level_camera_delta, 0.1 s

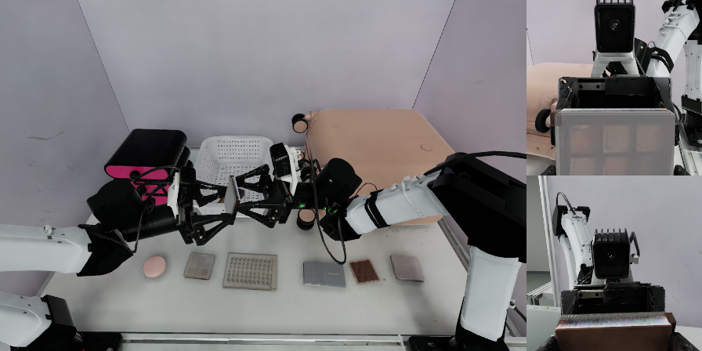R -44 372 363, -95 -25 -21, -21 1 98, 67. L -74 393 356, 97 -10 22, 22 -1 -98, 67. Camera 682, 0 67 75, 100 0 0

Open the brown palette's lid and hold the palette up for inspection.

R502500497501498499486 L494500495496521499496
